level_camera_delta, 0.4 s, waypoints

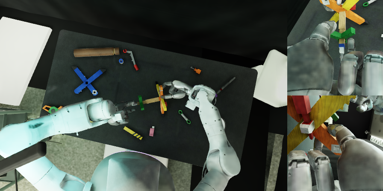R 91 1175 56, -89 22 -40, 16 -68 -72, 24, tips -48 -80 197, -46 -112 198, -27 -79 96, -7 -82 91, 12 -87 82. L -46 1102 -11, 92 34 17, -18 78 -60, 39, tips -53 71 196, -52 119 196, -26 78 96, -7 82 92, 11 86 82. Camera 1287, 0 100 4, 100 0 0

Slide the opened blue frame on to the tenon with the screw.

R500500500500500500476i500500500r500500500 L470485543533525544503t500500500i500499500m500500500r500500500
